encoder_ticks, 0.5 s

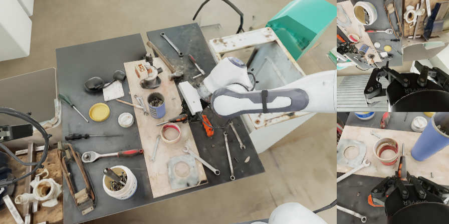R joints 124 -59 -117 -126 -40 144 106, 504 -108 21, -13 48 -87, 97 25 0, 32. L joints 1 -63 8 -161 5 127 4, 349 358 382, 47 -1 -88, 0 100 0, 88. Camera 117 8 843, 46 -6 -89, -12 -99 0
3464,1371,718,618,1592,3683,3251,32,2060,1327,2144,213,2111,3488,2089,88

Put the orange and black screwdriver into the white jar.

3430,1398,795,645,1643,3604,3247,0,2060,1327,2144,213,2111,3488,2089,88
